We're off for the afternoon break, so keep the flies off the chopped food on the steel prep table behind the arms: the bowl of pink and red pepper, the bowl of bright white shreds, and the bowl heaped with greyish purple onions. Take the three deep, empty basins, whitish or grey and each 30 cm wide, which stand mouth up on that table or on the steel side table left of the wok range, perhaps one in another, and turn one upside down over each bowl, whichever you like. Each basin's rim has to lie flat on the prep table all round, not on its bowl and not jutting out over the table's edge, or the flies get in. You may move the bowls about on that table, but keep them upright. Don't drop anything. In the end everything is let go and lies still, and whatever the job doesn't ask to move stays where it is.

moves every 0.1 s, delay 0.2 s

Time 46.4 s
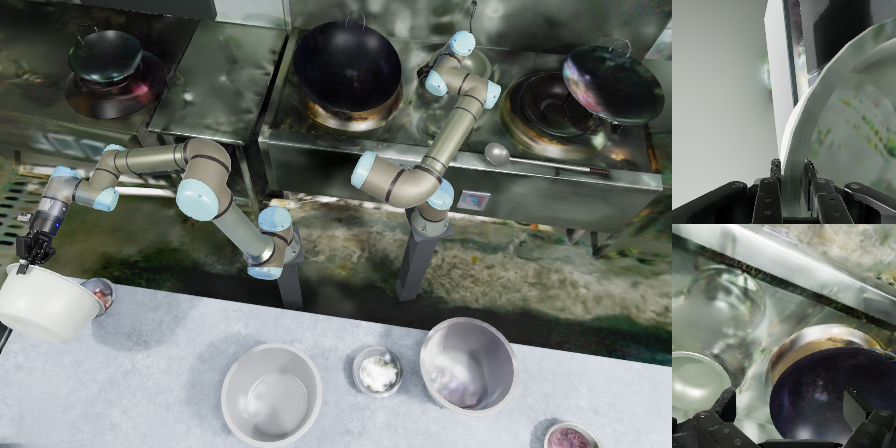C560 R588814593491587548402502478087 L272814389481512403511599510020

L483531514472494507490
L488534521471495507490
L492537527470497507490
L496540532470498507490
L501542537471499506490
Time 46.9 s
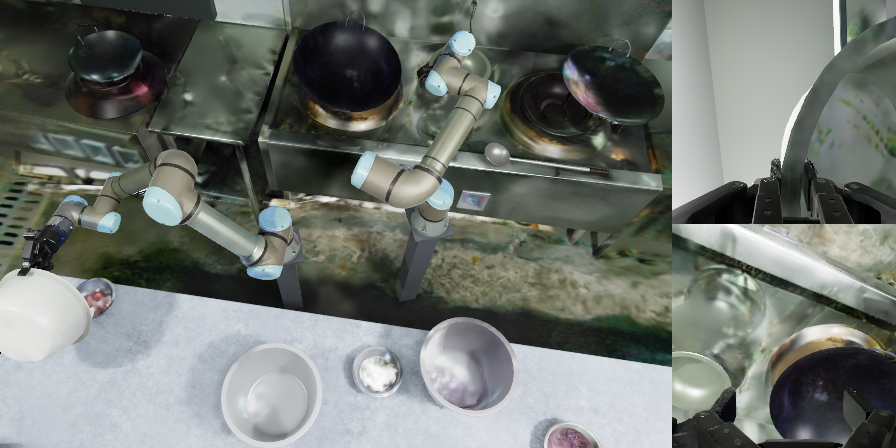C560 R588814593491587548402502478087 L265828395492466406502594466020

L505545542471500506490
L510548545472501506490
L513550548473503505490
L517551548474503504490
L519551548475504503490
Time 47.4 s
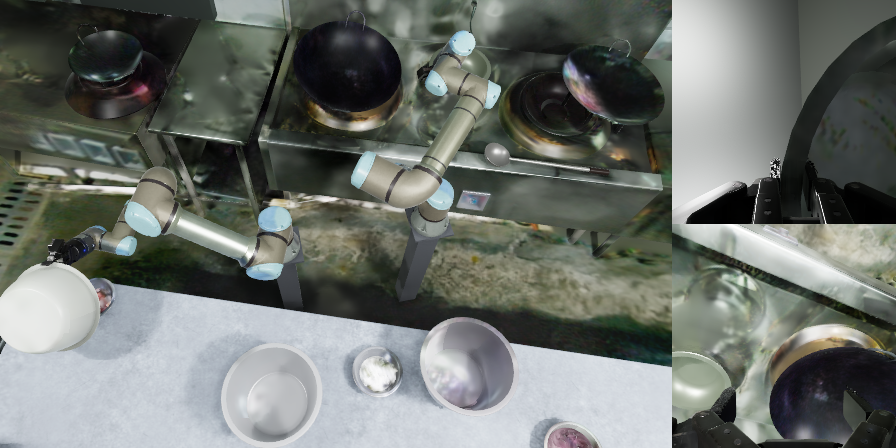C560 R588814593491587548402502478087 L268849414497428431494569428021

L521550546476504503490
L522548544479505502490
L523545541481505502490
L522541536484504501490
L519536531486504501490
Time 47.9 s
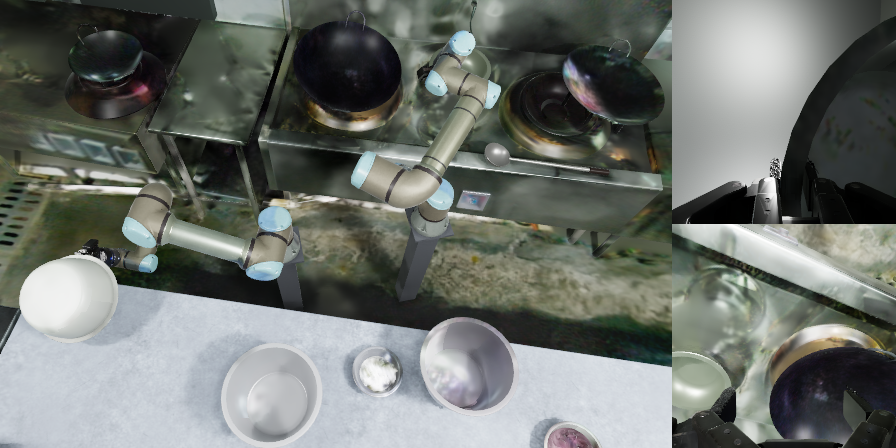C560 R588814593491587548402502478087 L277871435496408461487539409021

L516530525488503501490
L512522519491503500490
L508514511495501500490
L503506505
L501502502
